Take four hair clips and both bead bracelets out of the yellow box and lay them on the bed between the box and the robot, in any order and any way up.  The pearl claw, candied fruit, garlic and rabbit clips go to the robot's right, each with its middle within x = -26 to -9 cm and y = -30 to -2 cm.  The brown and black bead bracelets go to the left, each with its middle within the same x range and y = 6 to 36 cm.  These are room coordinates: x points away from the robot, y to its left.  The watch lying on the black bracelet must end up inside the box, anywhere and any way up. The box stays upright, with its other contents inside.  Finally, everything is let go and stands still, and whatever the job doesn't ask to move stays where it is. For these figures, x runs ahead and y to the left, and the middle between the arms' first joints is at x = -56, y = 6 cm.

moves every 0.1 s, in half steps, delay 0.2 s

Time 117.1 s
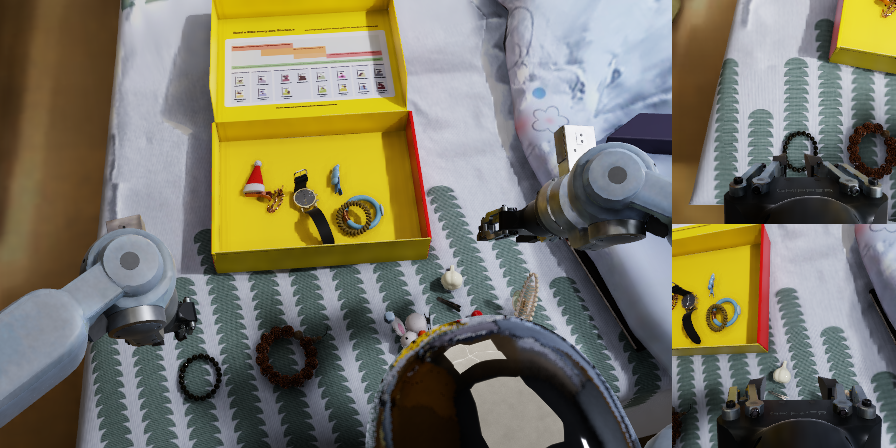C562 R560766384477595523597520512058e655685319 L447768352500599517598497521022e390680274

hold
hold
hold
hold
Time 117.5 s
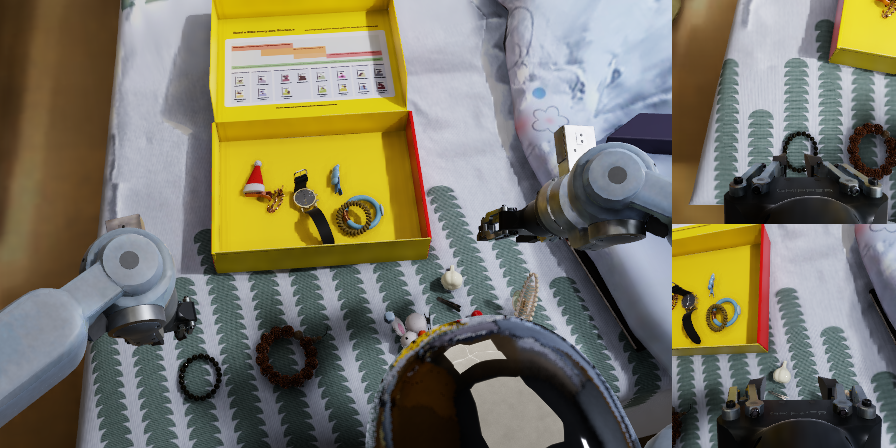C562 R560766384477595523597520512058e655685319 L447768352500599517598497521022e390680274

hold
hold
hold
hold
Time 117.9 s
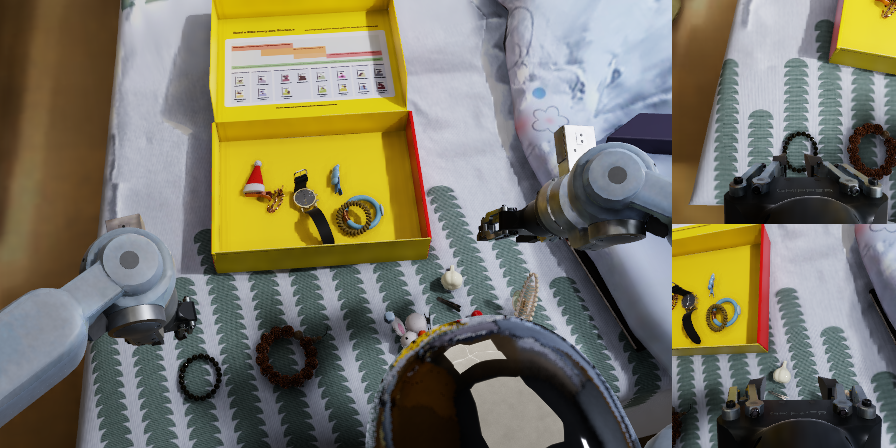C562 R560766384477595523597520512058e655685319 L447768352500599517598497521022e390680274

done
